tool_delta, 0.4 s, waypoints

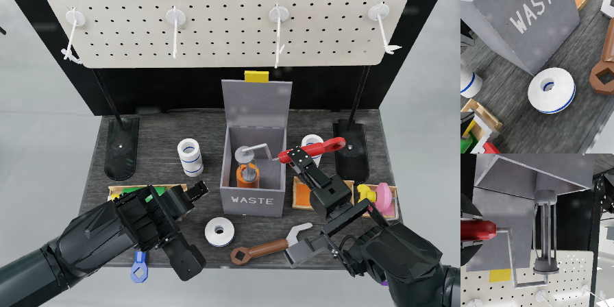R 92 650 380, -53 -2 85, -9 -99 -8, 22. L -127 766 356, 28 77 57, -79 52 -32, 74. Camera 865, -5 85 52, 100 5 0

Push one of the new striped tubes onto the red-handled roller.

R500500500500500500478 L452495517503486558504
